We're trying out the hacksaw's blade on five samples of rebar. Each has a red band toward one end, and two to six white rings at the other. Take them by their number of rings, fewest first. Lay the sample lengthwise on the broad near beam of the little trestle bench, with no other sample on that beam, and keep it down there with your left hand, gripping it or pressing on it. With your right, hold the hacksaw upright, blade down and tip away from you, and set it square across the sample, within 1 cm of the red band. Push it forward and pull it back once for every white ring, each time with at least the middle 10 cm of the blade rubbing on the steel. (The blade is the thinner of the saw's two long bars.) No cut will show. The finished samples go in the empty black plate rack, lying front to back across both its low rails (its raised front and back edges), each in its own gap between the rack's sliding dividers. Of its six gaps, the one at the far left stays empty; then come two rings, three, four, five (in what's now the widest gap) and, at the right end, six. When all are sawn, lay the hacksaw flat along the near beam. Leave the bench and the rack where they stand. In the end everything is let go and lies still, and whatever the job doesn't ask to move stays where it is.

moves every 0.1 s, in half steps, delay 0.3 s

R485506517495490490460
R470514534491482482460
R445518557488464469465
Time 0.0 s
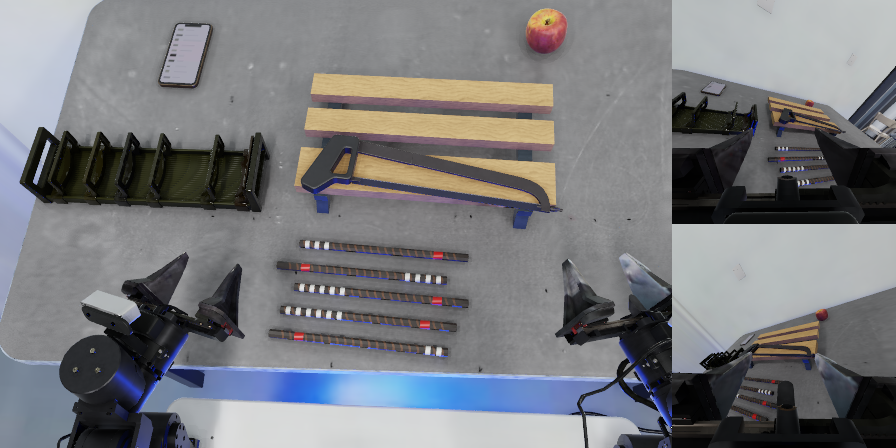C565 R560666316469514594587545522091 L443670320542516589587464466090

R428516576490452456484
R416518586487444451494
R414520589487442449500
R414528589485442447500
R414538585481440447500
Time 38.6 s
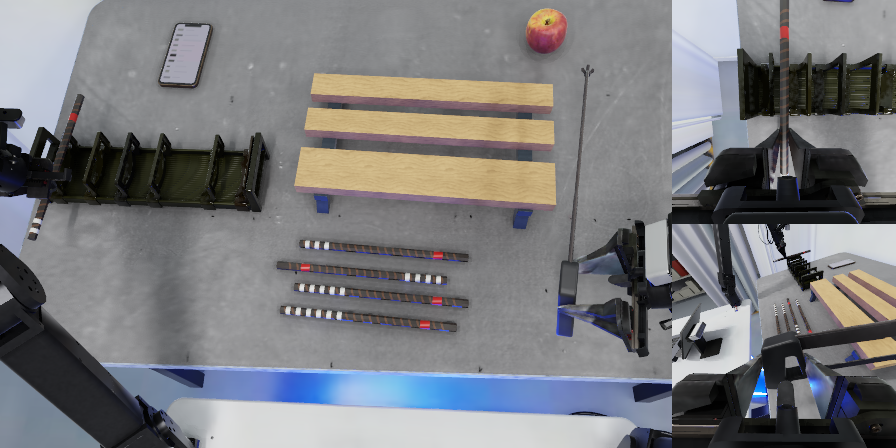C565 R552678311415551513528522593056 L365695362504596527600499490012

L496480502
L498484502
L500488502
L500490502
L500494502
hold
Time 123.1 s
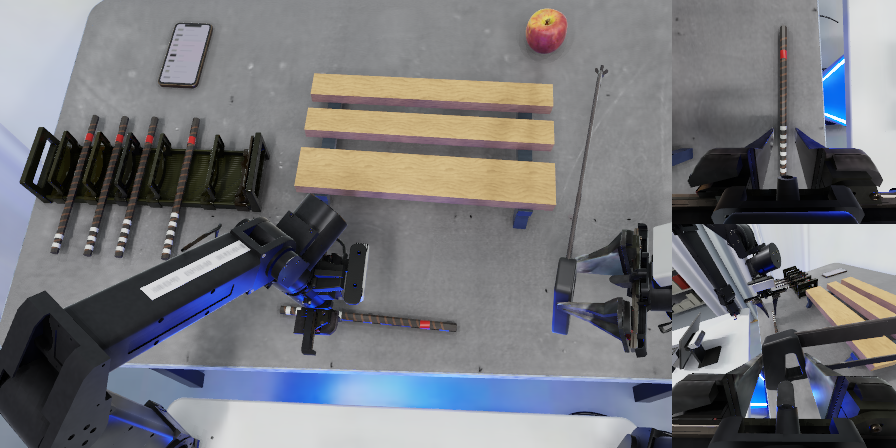C565 R552678311412545517531524592056 L480707313529596495487499401030

L498516500
L496534500
L496544500
L498544502
L500536502
L500530502
L500516500
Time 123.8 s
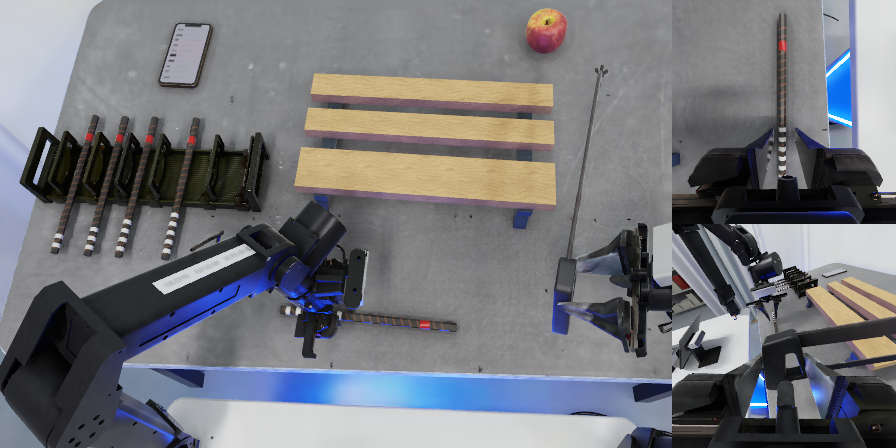C565 R552678311412545517531524592056 L480713313529596494487498401030

L500508500
L498504498
L498504498
L498504498
L498504498
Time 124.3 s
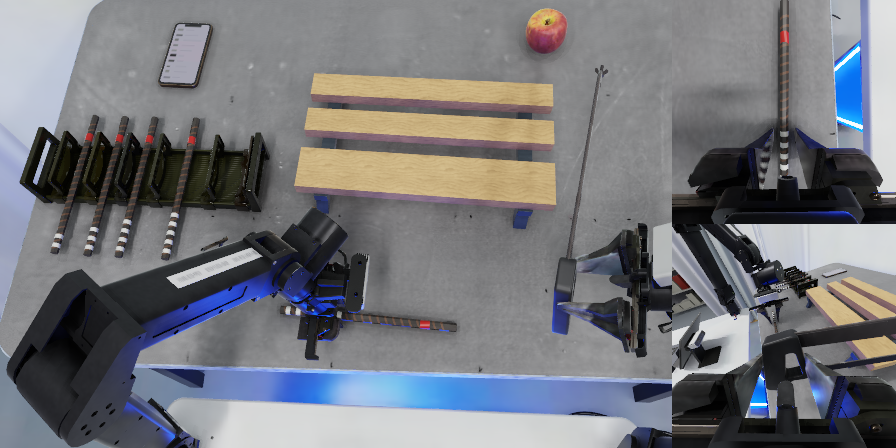C565 R552678311412545517531524592056 L480717313529595495487499401030

L498504498
hold
hold
L500500500502500500470
L500500500500500500470
L498500498500500500484
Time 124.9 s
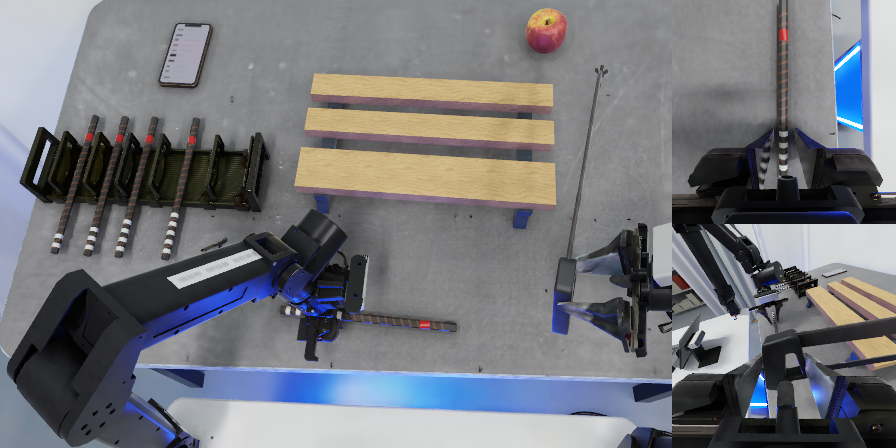C565 R552678311412545517531524592056 L480717313529595495487498401030

L498500498500500500489
L498500498500500500489
L498500498500500500489
hold
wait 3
L500478502
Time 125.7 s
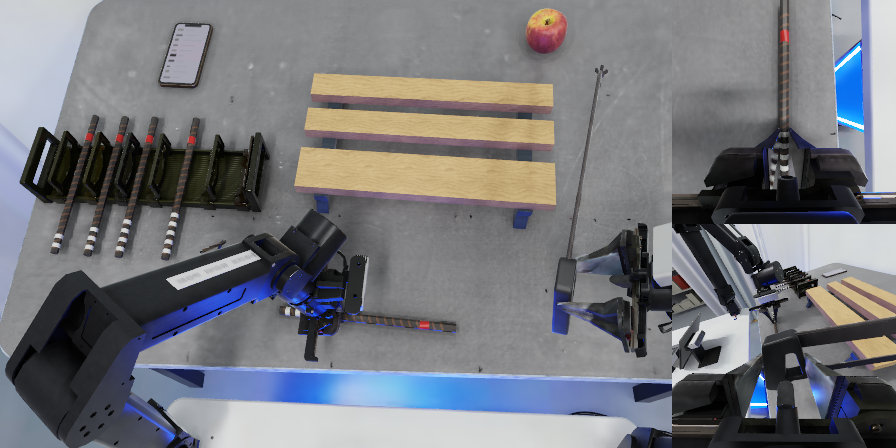C565 R552678311412545517531524592056 L480717313530595495487499401012

L500454504
L516432543
L534420582
L542418606504502494490
L539420604
L541432604
L546440606
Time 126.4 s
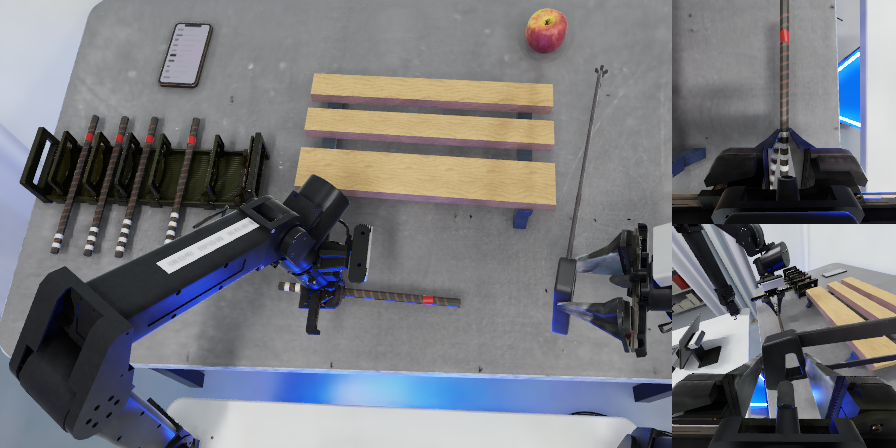C565 R552678311412545517531524592056 L482704325528596496488499401012

R482504493500498504490 L550462608
R463508488498494508490 L550478608
R431512478497492514490 L543494588
R411514475497492518490 L536502568
R400514471497492522490 L524516541
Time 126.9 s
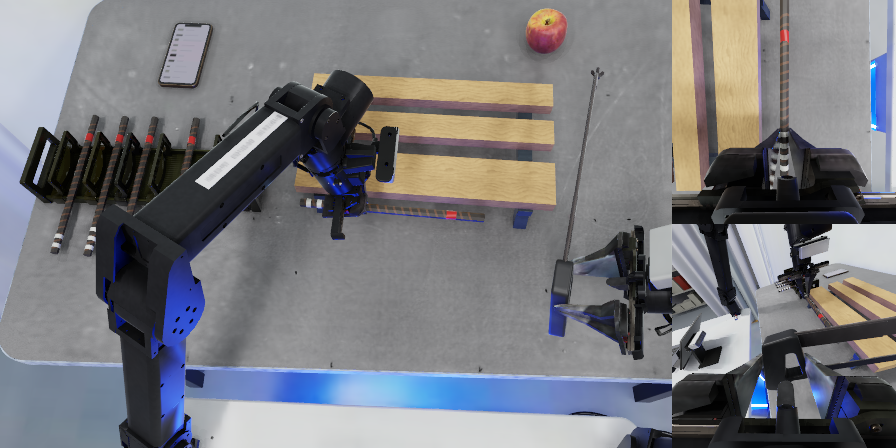C565 R549678310411543515528526593056 L492693354528596496487499401012

R401514477497492524490 L515530521
R413508486497494522490 L511528509
R426500496499496520490 L514520507502502494490
R446494505503498516490 L512510507
R460490508507500512490 L508504508
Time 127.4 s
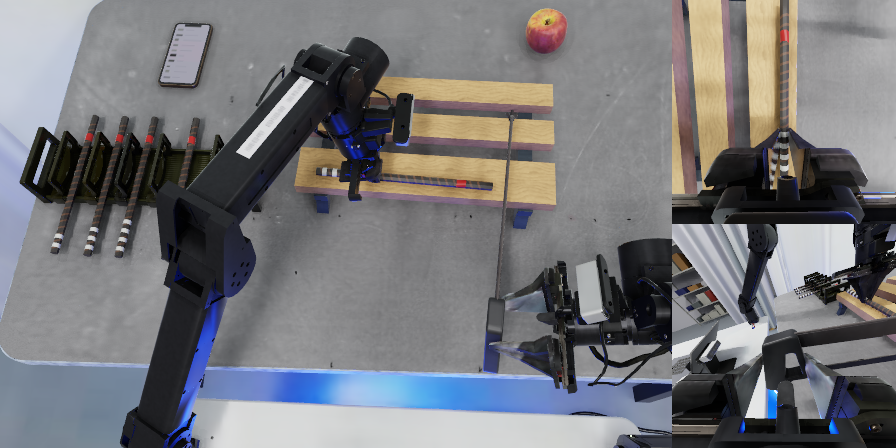C565 R526685299405530504515534593056 L496699363528596493487497401012

R479488513508502506490 L508504506
R491490516508504502490 L508504508
R497494518510506499490 L508504508
R499496516510506499490 L508504506
R499496516510504499490 L508504506
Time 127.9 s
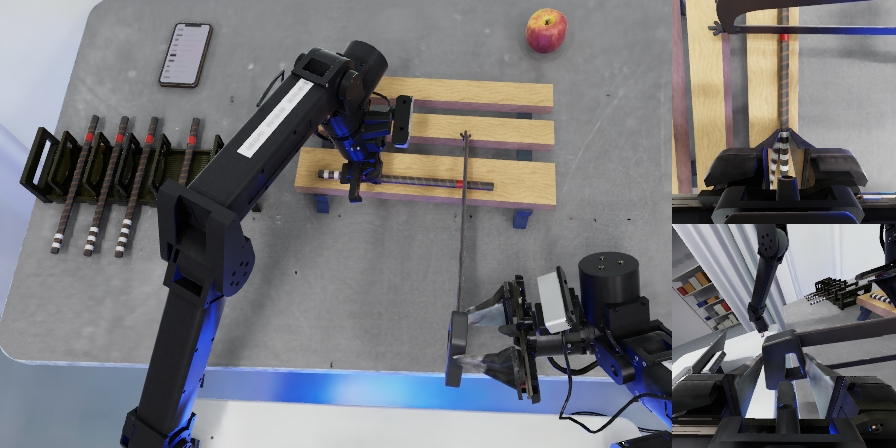C565 R518685297403522500509539592056 L496700363528596493487497401012

R499496518510504497490 L506504506
R499496516510504497490 L506502506
R499496512508504500490 L506502506
R500496506506502500490 L506504506
L504504508
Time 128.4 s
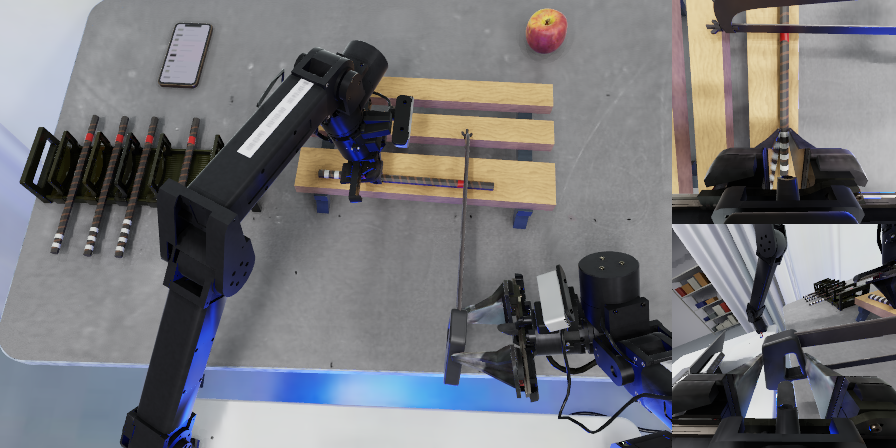C565 R518685298403523502511537592056 L496700363529596493487497401012

L506502508
L506502506
L504502506
L504502506
L502502504
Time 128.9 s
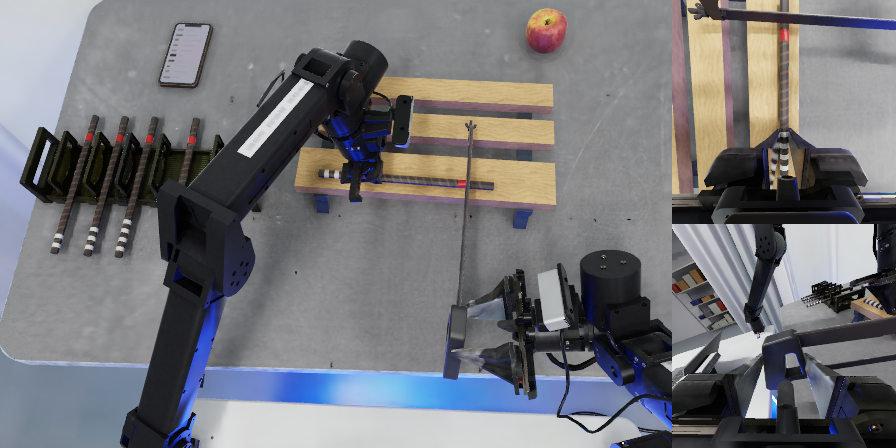C565 R518684299403523503511535593056 L496700364529596494486498401012

L502502502
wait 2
R498508498 L500502498
R498518494500498502490 L496502494
R500526494 L496502496
R500526494 L498502496
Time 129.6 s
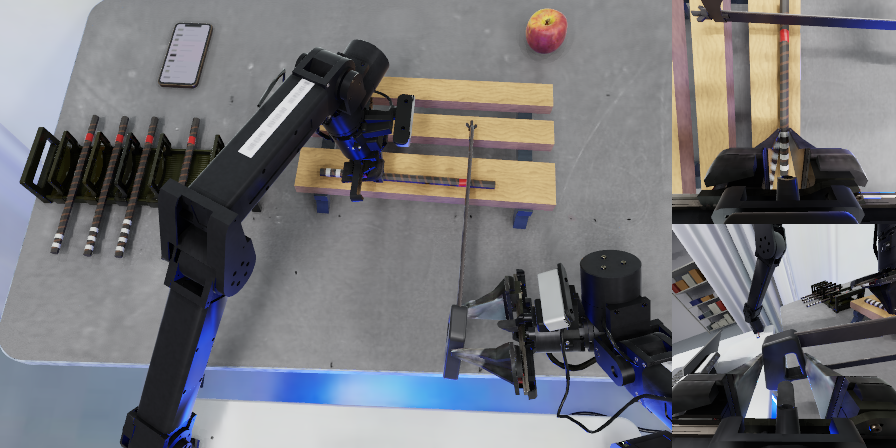C565 R518685299403523504512534593056 L497700364529596495486499401012

R501514510 L498502494
R503510522 L498502494
R509506554 L498502494
R514504577 L498502494
R519506595 L498502494
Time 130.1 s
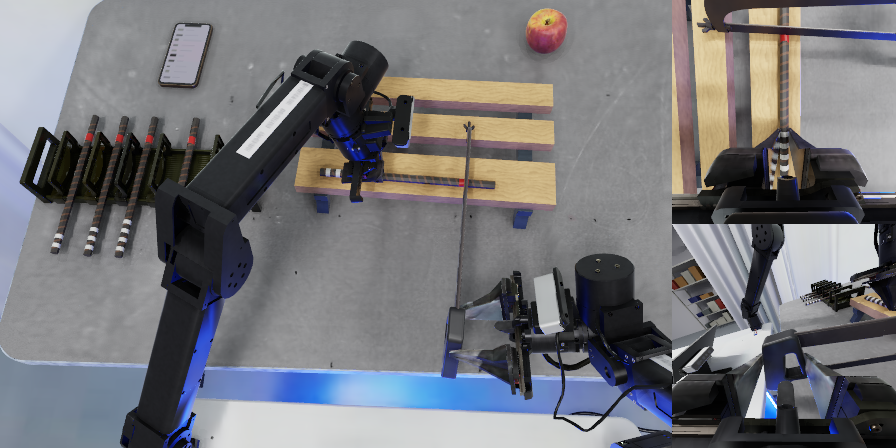C565 R518689301403522503511532594056 L497700364530595496486500401012

R519508599494498500490 L498502494
R517506593494498502490 L498502494
R516504585492498502490 L498502494
R513502557490498501490 L498502494
R508500534490500501490 L498502494
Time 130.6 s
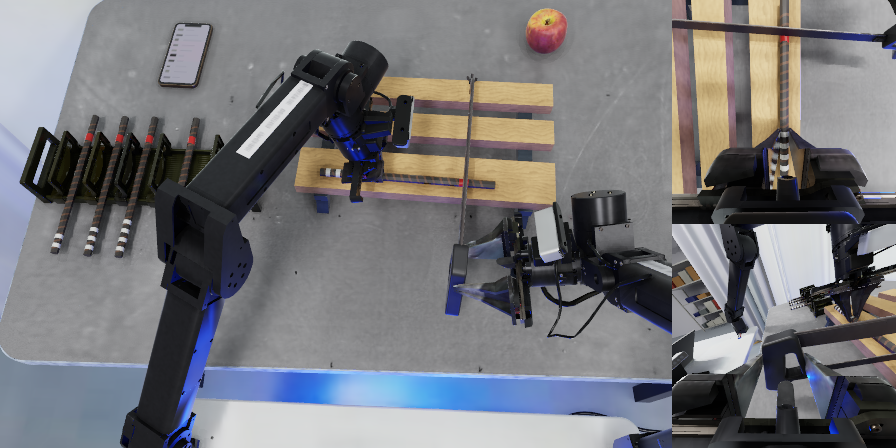C565 R522689327403522504511530595056 L497700364530595496486500401012

R499502486490498501490 L498502494
R494504454490500503490 L498502494
R485506405490500503490 L496502496
R477508373492498502490 L496502496
R475508359492498502490 L498502494
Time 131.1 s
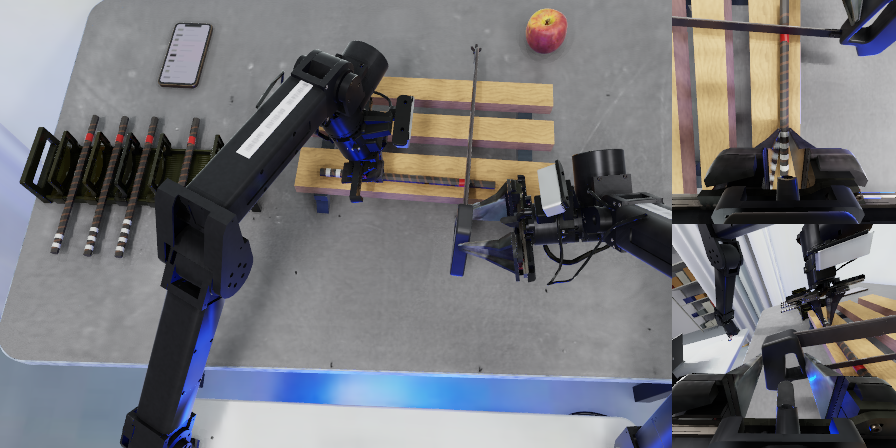C565 R524688333403523505512531594056 L497700364530595496486500401012

R477508363492500502490 L498502494
R483504397492500502490 L498502494
R488500431494502500490 L498502494
R497502482494502498490 L498502494
R503502516 L498502494
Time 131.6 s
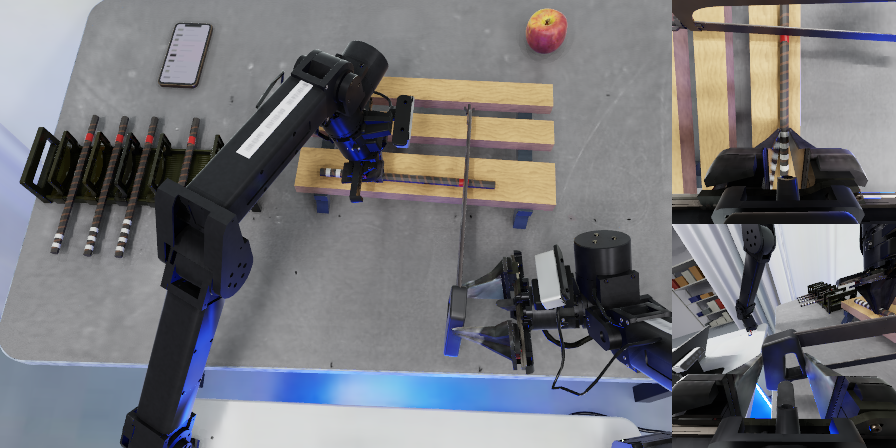C565 R519689302402521502509532594056 L497700364530595496486500401012

R509504556 L498502494
R514504577 L498502494
R517506595 L498502494
R519506601 L498502494
R517504593494498502490 L498502496
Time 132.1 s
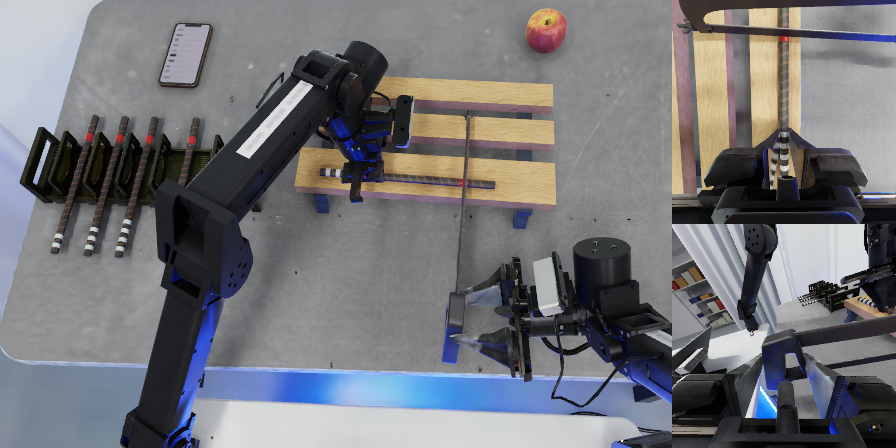C565 R519689310403523504511532594056 L497700364530595496486500401012

R516504583492498502490 L498502494
R511500556492498502490 L498502494
R508500534490498501490 L498502494
R499502488490498501490 L498502494
R494504454492500502490 L498502496
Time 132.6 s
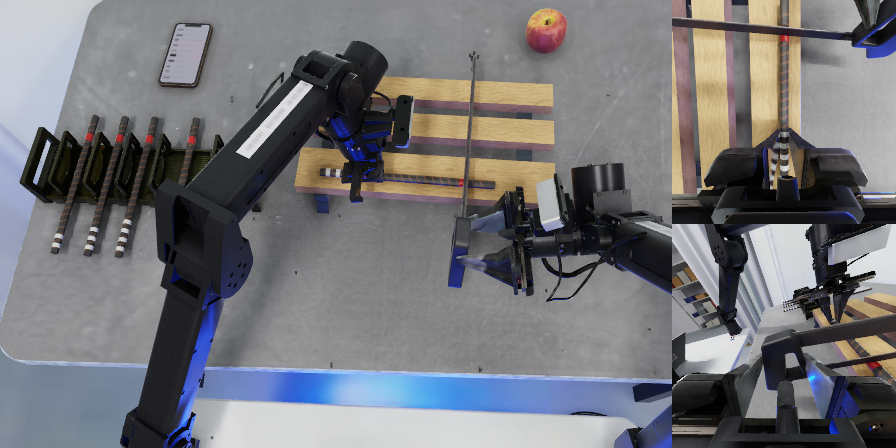C565 R524689335403522504511530595057 L497700364530595496486500401012

R485506403492500502490 L496502496
R477506373492500502490 L498502494
R475506361492498502490 L498502494
R477506365494500502490 L498502494
R483504397494500502490 L498502494
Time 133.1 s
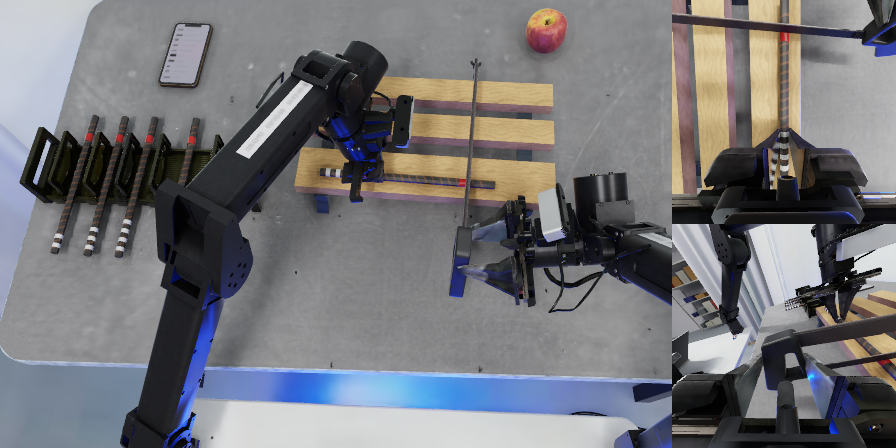C565 R522689321403523504511532594057 L497700364530595496486500401012

R488498431494500502490 L498502494
R497498484 L498502494
R503502516 L498502494
R509504558 L498502494
R514502579 L498502496
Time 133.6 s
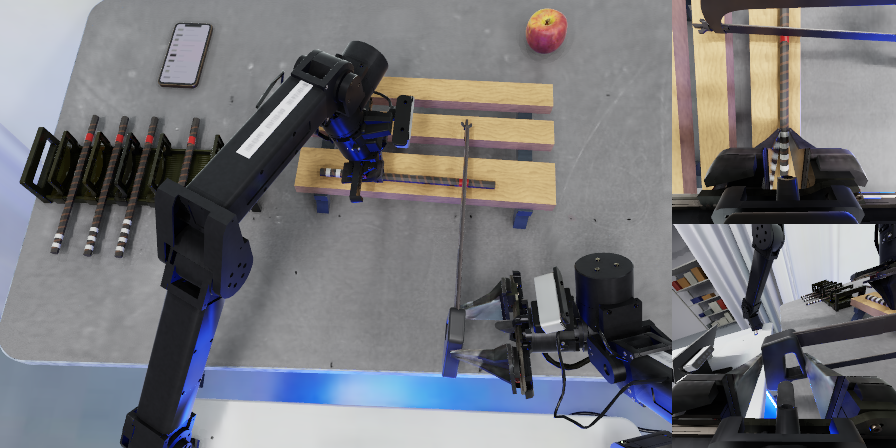C565 R518689299402522503510533594057 L497700364530595496486500401012

R517504595 L496502496
R517504599 L498502494
R517502593494498502490 L498502494
R516502583492498502490 L498502494
R511500556492498502490 L498502494
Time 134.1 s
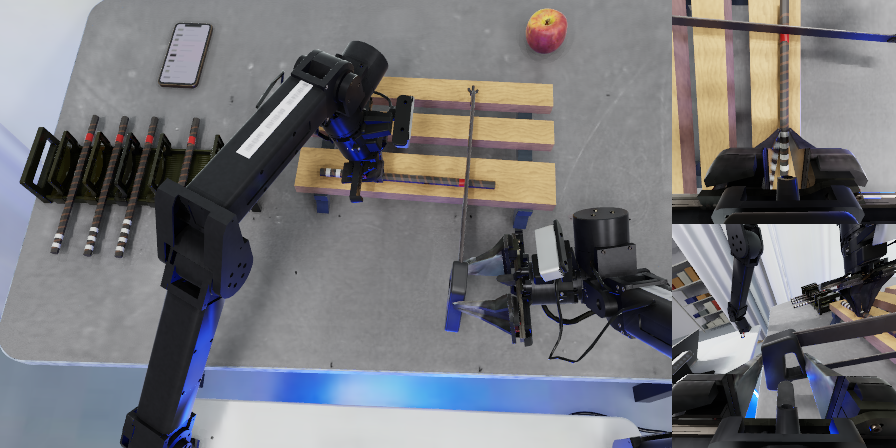C565 R521690322403523505512531594057 L497700364530595496486500401012

R508500534492498502490 L498502494
R499500488490498501490 L498502494
R494502454490498503490 L498502494
R485506403490498503490 L498502494
R477506373492498502490 L498502494
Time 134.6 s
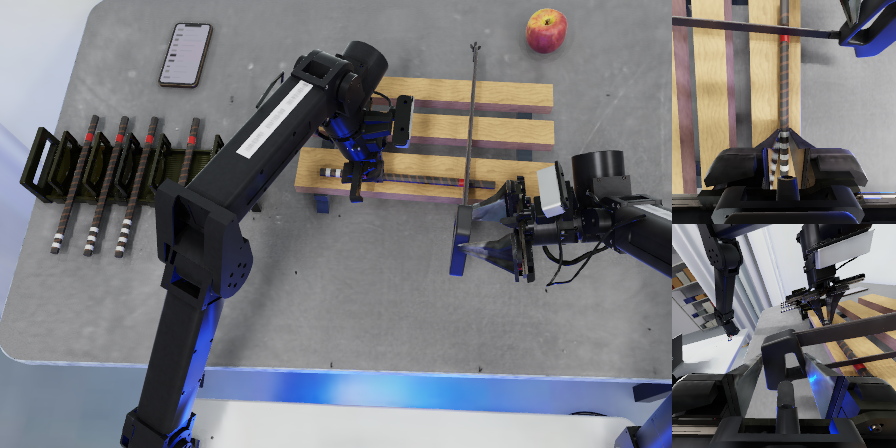C565 R524689336403523505512531594057 L497700364530595496486500401012

R475506359492498502490 L498502494
R477506363494500502490 L496502496
R483504397 L498502496
R486500431 L498502494
R494494470 L498502494
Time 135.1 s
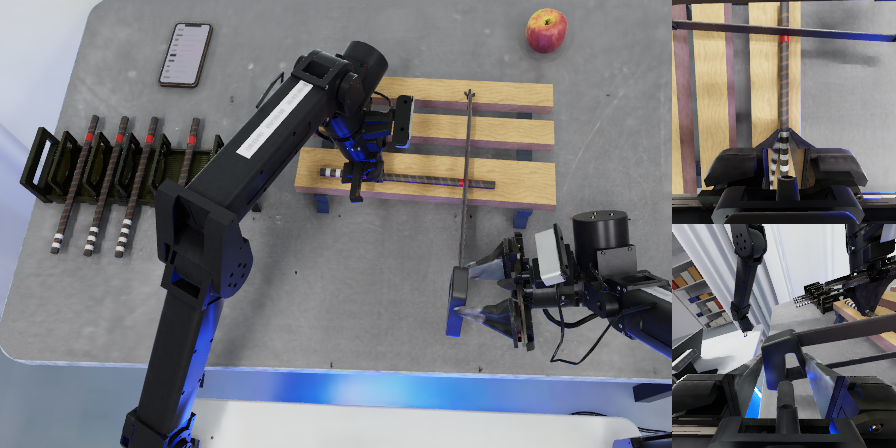C565 R519690307403523503510532594056 L497700364530595496486500401012

R497488488 L498502494
R500494498 L498502494
L498502494
L498502494
L498502494
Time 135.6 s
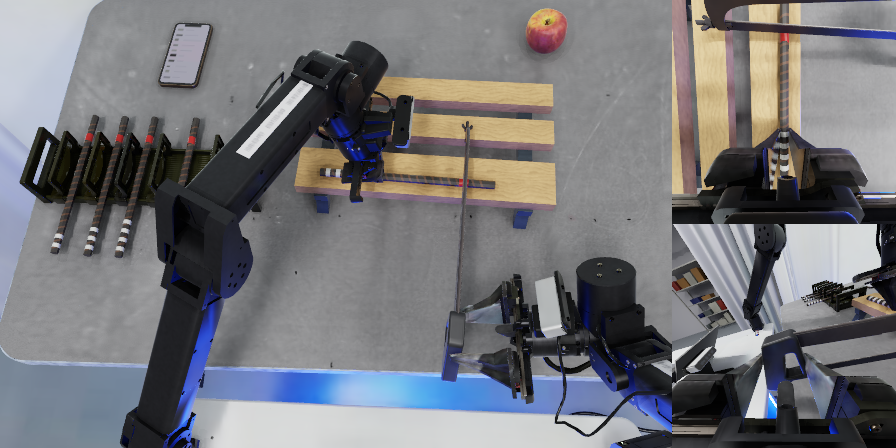C565 R518688298402522503510533594056 L497700364530595496486500401012

L498502494
L498502494
L498502496
L496502496
R500500502498502500490 L496502494
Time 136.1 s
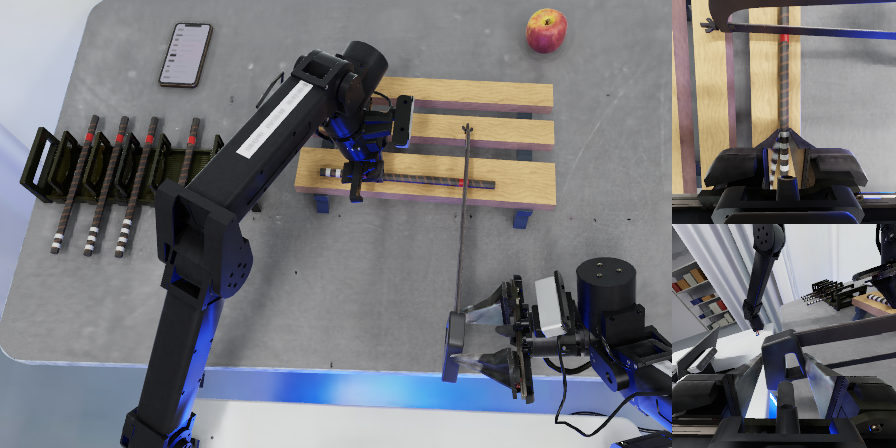C565 R518688298403522503511534593056 L497700364530595496486500401012

R498500504494502498490 L498502494
R498504504 L498502494
R500510502 L498502494
R503512514 L498502494
R505512526 L498502494
R511508556 L498502494
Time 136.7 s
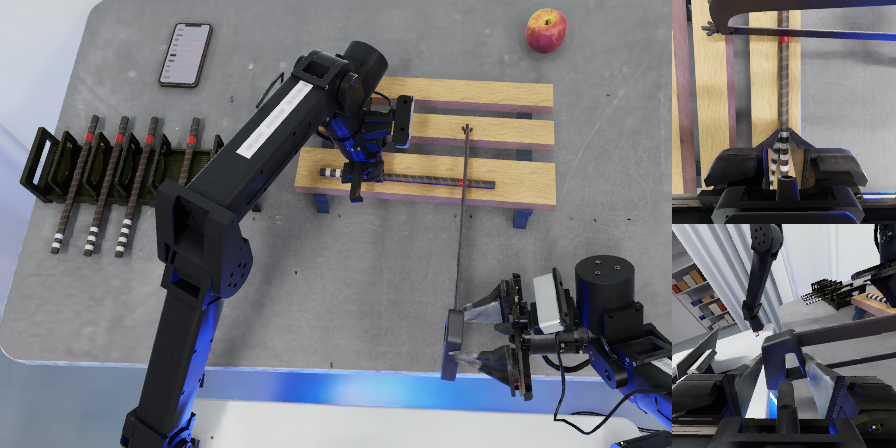C565 R518688299403522503511535593056 L497700364530595496486500401012

R516508577 L498502494
R519508595494502500490 L498502494
R521510599494500500490 L498502496
R521508595492500500490 L498502494
R520508585490500499490 L498502494
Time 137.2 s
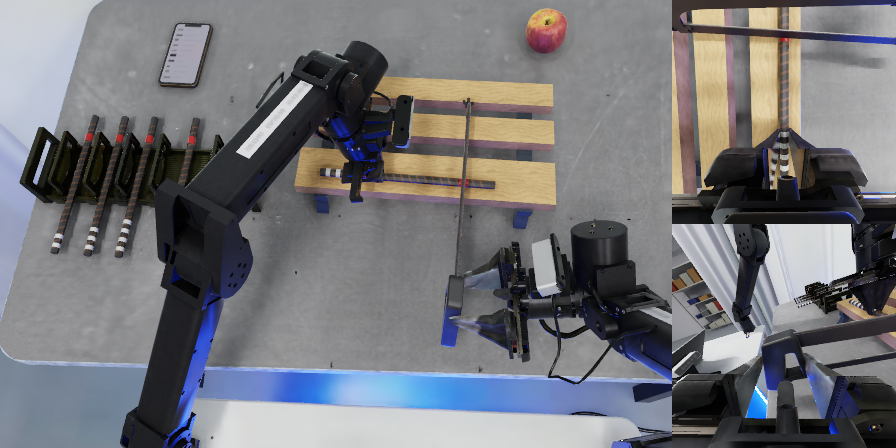C565 R520689316403522504512532594056 L497700364530595496486500401012

R515506557488500499490 L498502494
R510506536488500499490 L496502496
R501508488490500499490 L496502496
R498510454492500498490 L498502494
R489512404490500501490 L498502494
